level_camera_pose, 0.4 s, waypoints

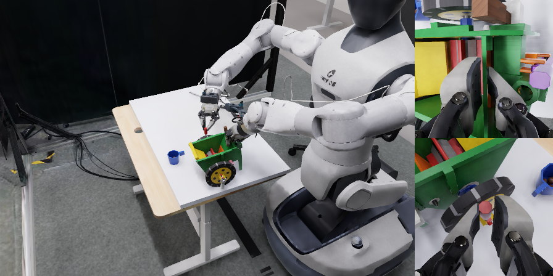R -5 832 1086, -19 52 -83, -97 4 25, 11. L 82 829 1004, -46 80 39, 88 36 30, 4. Camera 971, 0 63 78, 100 0 0
R499708521481552417403504525011 L521707501454580539588536530004

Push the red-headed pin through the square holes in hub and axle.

R498708519480551417403503525000 L521707501454580539588536530000
